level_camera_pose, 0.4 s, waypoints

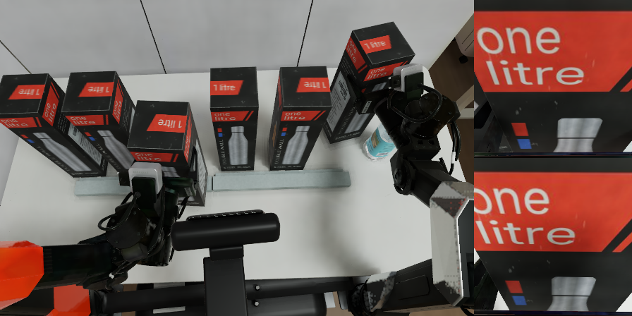R 268 551 434, -26 8 96, 96 1 26, 88. L -134 523 246, 5 5 100, 100 0 -5, 88. Camera 790, -2 91 41, 100 2 0
R567638358474508596596501526088 L467631311505505600600500495088

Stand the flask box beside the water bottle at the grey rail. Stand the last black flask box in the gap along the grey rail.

R560637347488506599599500512074 L464632329499506600600501501074
